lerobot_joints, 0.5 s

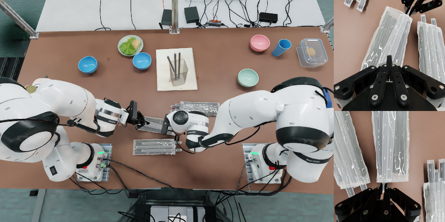R joints 65 25 8 -130 -10 154 5, 138 -13 16, 0 0 -100, 97 -23 0, 9. L joints -62 6 18 -163 -115 137 142, 195 183 53, -12 -73 -67, -96 -10 28, 0. Camera -54 28 1051, 31 3 -95, 0 -100 -3
{"right_j1.pos": 65.2, "right_j2.pos": 24.6, "right_j3.pos": 8.3, "right_j4.pos": -130.5, "right_j5.pos": -10.1, "right_j6.pos": 154.4, "right_j7.pos": 5.0, "right_grip.pos": 10, "left_j1.pos": -62.2, "left_j2.pos": 5.6, "left_j3.pos": 17.7, "left_j4.pos": -162.5, "left_j5.pos": -115.1, "left_j6.pos": 136.6, "left_j7.pos": 142.2, "left_grip.pos": 0}

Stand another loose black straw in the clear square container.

{"right_j1.pos": 63.8, "right_j2.pos": 15.2, "right_j3.pos": 9.6, "right_j4.pos": -142.2, "right_j5.pos": -8.4, "right_j6.pos": 156.7, "right_j7.pos": 3.6, "right_grip.pos": 0, "left_j1.pos": -62.1, "left_j2.pos": 7.3, "left_j3.pos": 17.8, "left_j4.pos": -162.4, "left_j5.pos": -114.8, "left_j6.pos": 136.0, "left_j7.pos": 142.6, "left_grip.pos": 0}
